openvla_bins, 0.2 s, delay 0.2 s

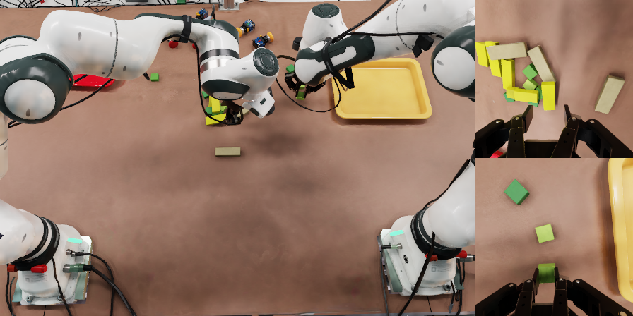R 224 -226 1166, 0 43 90, 99 15 -8, 27. L -38 -149 1078, -29 21 94, 15 97 -17, 53. Camera 1016, -1 -41 -91

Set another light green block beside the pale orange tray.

129 129 130 127 128 128 0 129 128 128 128 128 128 152
